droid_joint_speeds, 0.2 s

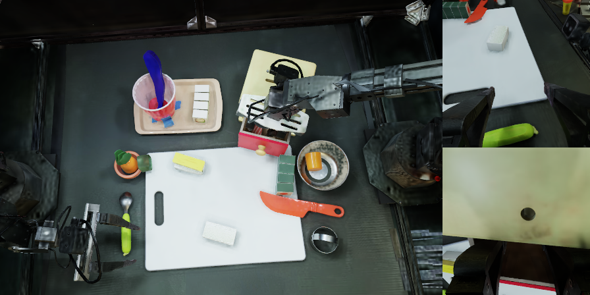R joints -15 1 33 -4 44 100, 96 -123 60, 9 17 -98, -34 -92 -19, 34. L joints -55 4 72 -53 -60 12, -145 178 67, -13 -92 -36, -99 14 0, 60. Camera -206 -20 882, 31 -1 -95, -7 -100 -1

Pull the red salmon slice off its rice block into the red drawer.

[0.06, -0.41, -0.22, 0.04, 0.63, -0.14, 0.44, 0.00, 0.00, 0.00, 0.00, 0.00, 0.00, 0.01]
